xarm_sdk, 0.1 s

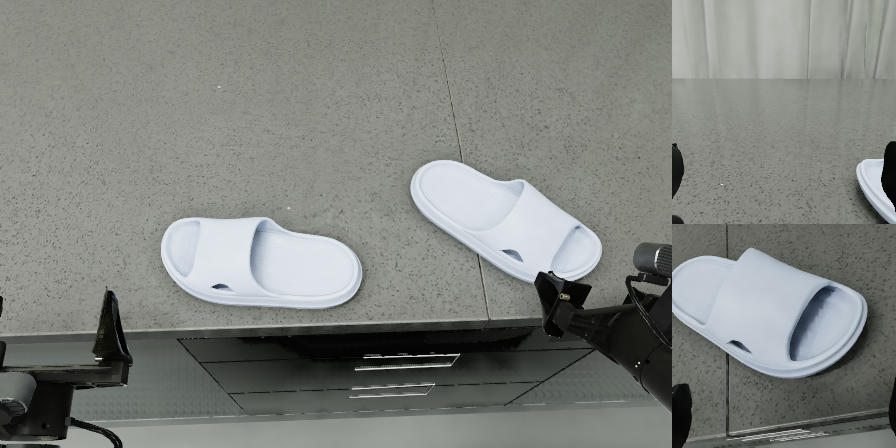R 196 -246 81, 76 15 -64, -9 -94 -33, 100. L 187 289 105, 100 2 2, 2 -100 -5, 100. Camera 2 18 633, 45 -1 -89, -2 -100 0
right.set_servo_cartesian([196.4, -245.7, 80.8, -152.9, -44.4, -25.1])
right.set_gripper_position(850)
left.set_servo_cartesian([187.2, 288.5, 104.9, -72.0, -86.8, -107.0])
left.set_gripper_position(850)

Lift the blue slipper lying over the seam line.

right.set_servo_cartesian([215.3, -241.3, 93.9, -157.0, -36.5, -30.7])
